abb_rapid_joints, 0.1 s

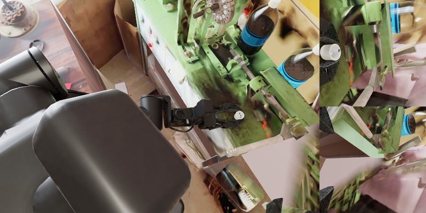R joints 20 -8 -27 -153 18 72 58, 370 -340 281, 77 20 -61, 25 -97 0, 95. L joints -1 14 -36 -94 9 5 5, 492 -56 160, 83 -52 -21, -53 -85 -1, 30. Camera 108 -55 957, 20 25 -95, 78 -62 0
T_ROB_R: MoveAbsJ [19.9,-7.6,-27.5,-152.5,17.6,71.6,57.8], vmax, fine, tool0;
T_ROB_R: g_MoveTo 94.6;
T_ROB_L: MoveAbsJ [-1.0,13.5,-36.2,-93.6,9.1,4.7,4.6], vmax, fine, tool0;
T_ROB_L: g_MoveTo 29.7;

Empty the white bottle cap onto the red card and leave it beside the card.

T_ROB_L: MoveAbsJ [-0.9,13.5,-36.2,-93.8,8.9,4.7,4.8], vmax, fine, tool0;
T_ROB_L: g_MoveTo 21.0;
